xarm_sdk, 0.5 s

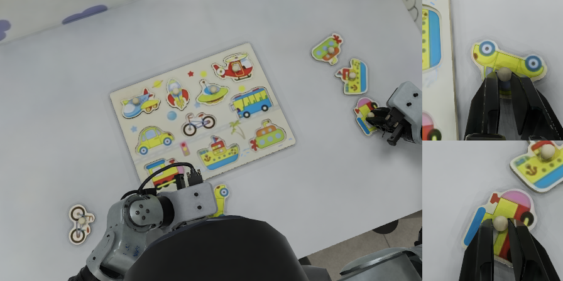R 218 -363 17, 57 37 -73, 53 -85 -1, 12. L 160 -9 16, -7 -68 -73, -100 10 1, 12. Camera 107 3 712, 23 -8 -97, -32 -95 0
right.set_servo_cartesian([217.6, -362.6, 17.2, -179.3, -42.8, 31.6])
right.set_gripper_position(122)
left.set_servo_cartesian([160.4, -9.5, 16.3, 179.6, -42.9, -95.3])
left.set_gripper_position(120)

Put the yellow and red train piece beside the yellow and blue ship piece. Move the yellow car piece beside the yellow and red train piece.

right.set_servo_cartesian([216.0, -365.7, 17.3, -179.4, -42.5, 31.3])
right.set_gripper_position(0)
left.set_servo_cartesian([159.0, -11.9, 15.8, 179.8, -43.0, -95.8])
left.set_gripper_position(0)
